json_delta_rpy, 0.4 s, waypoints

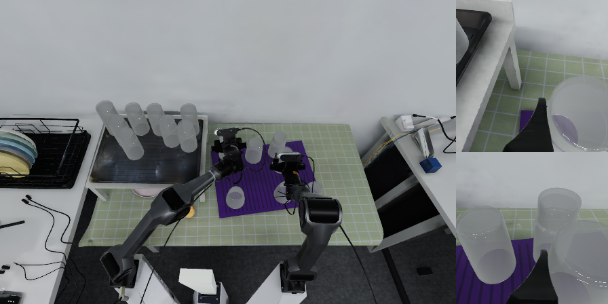R 452 -298 134, 92 4 -40, 4 -100 -1, 68. L 512 -47 149, 79 14 -59, 17 -99 -1, 60. Camera -114 -50 1084, 52 -1 -86, 2 -100 2

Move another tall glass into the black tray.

{"right": {"position": {"x": 2.7, "y": -0.5, "z": 8.9}, "rotation": {"roll": 0.0, "pitch": -1.5, "yaw": -0.1}, "grip": 0.46}, "left": {"position": {"x": -27.1, "y": -3.8, "z": 59.8}, "rotation": {"roll": -0.5, "pitch": -1.0, "yaw": -3.4}, "grip": 0.39}}
